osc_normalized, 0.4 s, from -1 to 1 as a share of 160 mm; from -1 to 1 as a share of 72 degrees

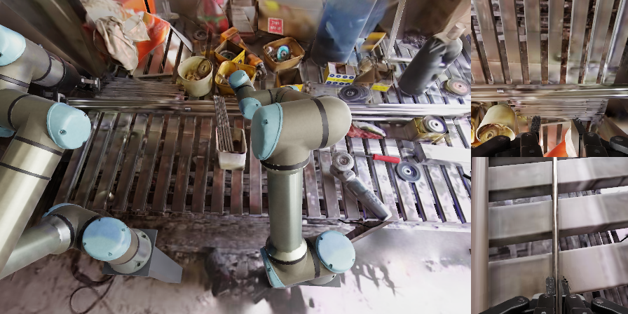R 561 -165 16, -8 -46 -88, -99 16 0, 7. L 373 401 427, 49 2 -87, -1 100 1, 33. Camera -155 -41 1014, 49 1 -87, 5 -100 1

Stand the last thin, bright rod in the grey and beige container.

[-0.038, 0.100, 0.462, 0.045, -0.024, -0.033, 1.00, 0.000, 0.000, 0.000, 0.000, 0.000, 0.000, 0.23]
